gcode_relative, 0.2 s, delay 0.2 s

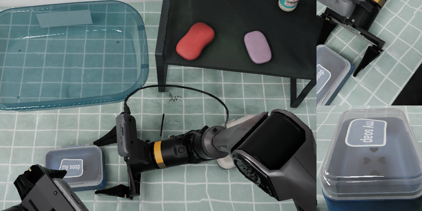R 216 121 19, -6 92 -39, 100 6 -2, 100. L 119 139 182, 39 -50 -77, -79 -61 0, 99. Camera -5 9 890, 38 -1 -93, -4 -100 0

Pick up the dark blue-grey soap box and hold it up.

T1 G91 G1 X-0.1 Y0.1 Z-0.7
T2 G91 G1 X0.0 Y0.0 Z0.0 A0.0 B0.0 C0.0 S99.8
